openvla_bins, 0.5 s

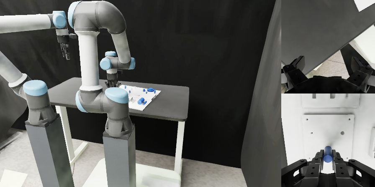R -207 -12 1393, 1 92 38, 91 15 -39, 14. L -529 -258 1304, 0 91 41, 56 34 -75, 85. Camera 585, -1 -92 -38

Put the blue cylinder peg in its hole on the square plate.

128 131 130 128 128 128 0 128 128 128 128 128 128 255
